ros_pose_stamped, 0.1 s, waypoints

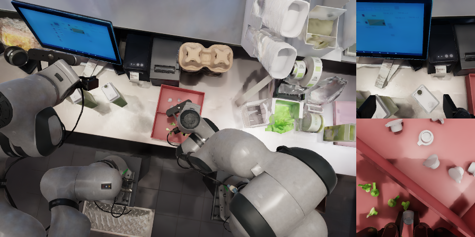R 265 -11 18, 0 1 -100, 59 -81 0, 17. L 348 366 395, 46 2 -89, 0 -100 -3, 89. Camera 183 15 1104, 11 2 -99, 16 -99 0
right_pose: {position: {x: 0.2647, y: -0.0113, z: 0.0182}, orientation: {x: -0.951, y: -0.309, z: -0.003, w: 0.003}}
right_gripper: {position: 0.0173}
left_pose: {position: {x: 0.3480, y: 0.3661, z: 0.3952}, orientation: {x: -0.971, y: 0.005, z: -0.238, w: 0.013}}
left_gripper: {position: 0.0888}

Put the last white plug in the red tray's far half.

right_pose: {position: {x: 0.2627, y: -0.0132, z: 0.0183}, orientation: {x: -0.952, y: -0.305, z: -0.003, w: 0.001}}
right_gripper: {position: 0.0001}
left_gripper: {position: 0.0890}
